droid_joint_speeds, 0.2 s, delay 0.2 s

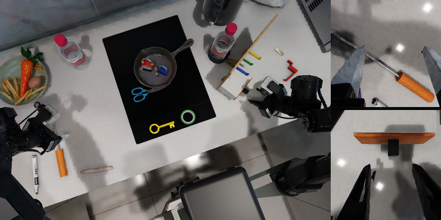R joints -20 89 -15 -31 32 -37, 280 -335 77, 57 32 -76, 48 -88 0, 42. L joints 9 115 -92 40 -25 66, 426 325 98, 19 -34 -92, -87 -50 1, 65. Camera 230 24 906, 15 -6 -99, -38 -93 0

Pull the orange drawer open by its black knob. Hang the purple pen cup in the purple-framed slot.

[0.00, 0.00, 0.00, 0.00, 0.00, 0.00, 0.59, 0.22, 0.27, -0.60, 0.49, 0.16, 0.23, 0.35]
